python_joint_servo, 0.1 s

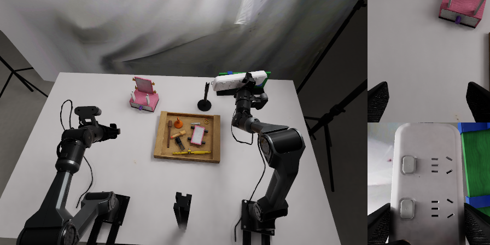R joints 15 110 -56 33 -51 77, 526 -252 222, 98 -18 -5, -2 14 -99, 71. L joints 12 58 -42 0 44 -1, 251 323 224, 60 5 -80, 9 -100 0, 84. Camera -119 -6 930, 51 2 -86, 5 -100 0
right.servo_j([0.255, 1.915, -0.971, 0.582, -0.894, 1.351])
right.gripper.move(0.071)
left.servo_j([0.201, 1.012, -0.737, -0.001, 0.765, -0.012])
left.gripper.move(0.084)

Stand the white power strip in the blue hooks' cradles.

right.servo_j([0.206, 2.019, -1.096, 0.630, -0.895, 1.281])
right.gripper.move(0.030)
left.servo_j([0.205, 1.015, -0.736, 0.005, 0.736, -0.010])
